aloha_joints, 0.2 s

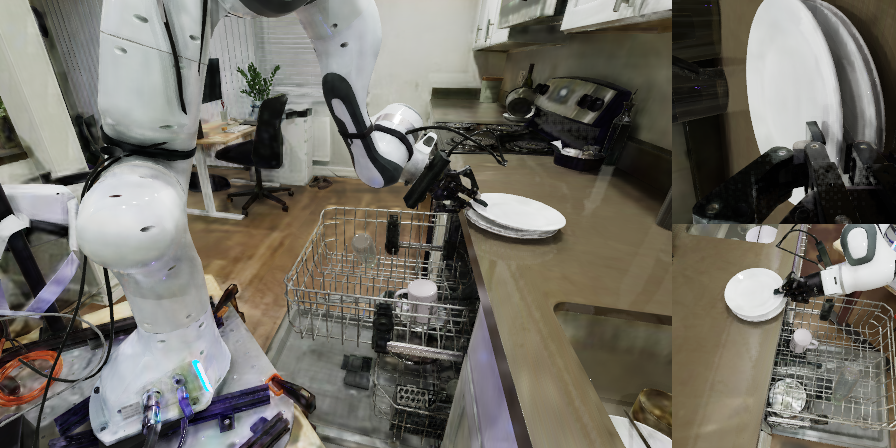R joints -17 18 17 -122 -106 134 45, 673 -117 264, 59 -66 -47, -31 36 -88, 16. Camera -31 -491 580, 53 72 -45, 81 -59 0
[-0.290, 0.311, 0.301, -2.137, -1.843, 2.337, 0.780, 0.18]

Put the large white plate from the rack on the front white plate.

[-0.284, 0.206, 0.315, -2.217, -1.782, 2.349, 0.744, 0.19]
